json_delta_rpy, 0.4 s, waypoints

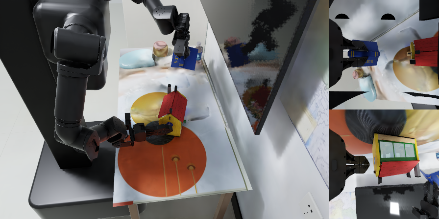R 292 -113 100, 99 11 -5, 7 -10 99, 0. L 403 274 256, 16 39 -91, -93 36 -1, 22. Camera 194 -895 1032, 7 70 -71, 100 -9 0

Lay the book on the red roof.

{"right": {"position": {"x": -0.2, "y": 0.0, "z": 0.0}}, "left": {"position": {"x": -41.0, "y": -143.0, "z": 22.2}, "rotation": {"roll": -25.6, "pitch": 9.5, "yaw": 0.4}, "grip": 0.00}}
